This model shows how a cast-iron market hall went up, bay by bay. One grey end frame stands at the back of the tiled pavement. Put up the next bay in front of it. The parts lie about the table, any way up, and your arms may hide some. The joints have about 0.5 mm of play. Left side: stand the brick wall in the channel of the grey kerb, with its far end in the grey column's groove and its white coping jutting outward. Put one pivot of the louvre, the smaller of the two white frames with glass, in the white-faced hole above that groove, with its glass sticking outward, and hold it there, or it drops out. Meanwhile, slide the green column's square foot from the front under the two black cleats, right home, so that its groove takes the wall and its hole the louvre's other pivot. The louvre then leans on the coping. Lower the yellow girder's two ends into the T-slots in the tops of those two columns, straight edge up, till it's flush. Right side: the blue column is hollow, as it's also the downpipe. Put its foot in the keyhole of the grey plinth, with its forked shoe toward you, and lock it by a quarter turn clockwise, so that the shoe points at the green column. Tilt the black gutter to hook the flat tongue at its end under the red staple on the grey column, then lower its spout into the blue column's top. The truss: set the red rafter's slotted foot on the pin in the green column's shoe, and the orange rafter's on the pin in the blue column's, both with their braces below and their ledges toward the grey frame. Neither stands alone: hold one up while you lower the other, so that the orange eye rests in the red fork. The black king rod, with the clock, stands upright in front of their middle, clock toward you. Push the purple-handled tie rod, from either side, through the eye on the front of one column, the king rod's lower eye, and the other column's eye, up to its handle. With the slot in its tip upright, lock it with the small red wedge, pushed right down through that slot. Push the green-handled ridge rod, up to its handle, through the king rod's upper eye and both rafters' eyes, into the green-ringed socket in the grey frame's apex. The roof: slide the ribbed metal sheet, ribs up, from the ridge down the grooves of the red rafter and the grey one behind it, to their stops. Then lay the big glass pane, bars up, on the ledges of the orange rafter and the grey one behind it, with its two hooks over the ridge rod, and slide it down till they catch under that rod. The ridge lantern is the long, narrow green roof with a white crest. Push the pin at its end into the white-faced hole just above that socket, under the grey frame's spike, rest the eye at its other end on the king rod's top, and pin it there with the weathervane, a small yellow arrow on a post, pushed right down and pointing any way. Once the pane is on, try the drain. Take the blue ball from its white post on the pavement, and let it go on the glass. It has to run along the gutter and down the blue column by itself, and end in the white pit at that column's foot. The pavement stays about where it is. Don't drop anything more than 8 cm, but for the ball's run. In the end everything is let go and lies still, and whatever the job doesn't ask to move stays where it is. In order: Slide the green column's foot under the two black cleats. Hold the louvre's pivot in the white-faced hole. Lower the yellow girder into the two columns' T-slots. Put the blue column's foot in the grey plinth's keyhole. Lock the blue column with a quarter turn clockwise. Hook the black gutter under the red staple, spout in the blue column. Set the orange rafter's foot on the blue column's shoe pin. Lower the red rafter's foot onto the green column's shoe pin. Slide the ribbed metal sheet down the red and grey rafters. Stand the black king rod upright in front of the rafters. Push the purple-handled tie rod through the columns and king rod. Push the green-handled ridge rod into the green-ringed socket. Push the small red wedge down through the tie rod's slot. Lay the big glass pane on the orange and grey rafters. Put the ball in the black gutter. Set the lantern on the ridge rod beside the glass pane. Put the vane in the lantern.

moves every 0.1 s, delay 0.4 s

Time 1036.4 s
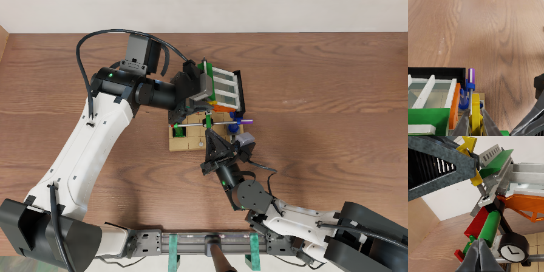C571 R502644301457493590575553540000 L504631312585553506509496400008

R502502502 L496506505500497504493
R502502503 L496506505500497504493
R502502503 L496506505500497504493
R502502502 L496506505500497505493
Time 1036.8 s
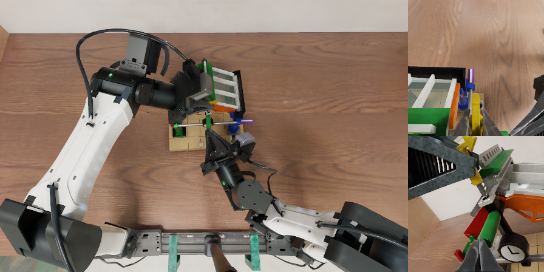C571 R502644301457493590575553540000 L504631312584553506510495401008

R501502502 L497506505500497504493
R502502503 L497505504500498504493
R502502503 L497505504500498503493
R502502502 L497504504500498503493
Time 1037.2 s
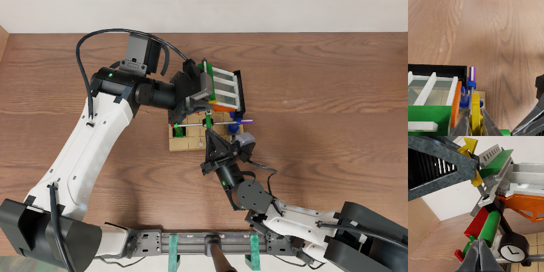C571 R502644301457493590575553540000 L504632313584554507511495401008

R502502502 L498504503500498503493
R502502503 L498504503500498503493
R502502503 L498504503500498503493
R502502502 L497504504500498503493
R502502502 L497504504500498503493
R502502503 L497504504500498503493
R502502503 L498504504500498503493
R502502502 L498504503500498503493
R502502502 L498504503500498503493
R502502503 L498504503500498502493
R502502503 L497504503
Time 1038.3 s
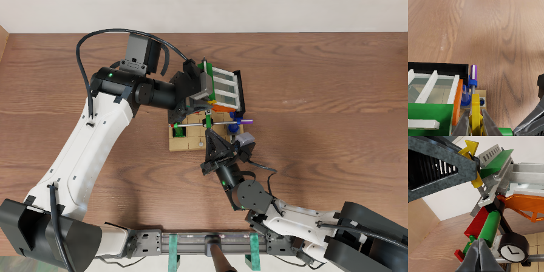C571 R502644301457493590575553540000 L503632313583555507512496401008

R502502503 L499503502500499501493
R502502502 L500501500499500500493
R502502503 L501500499499501499493
R502502502 L502498498499501498493
R502502503 L502499498
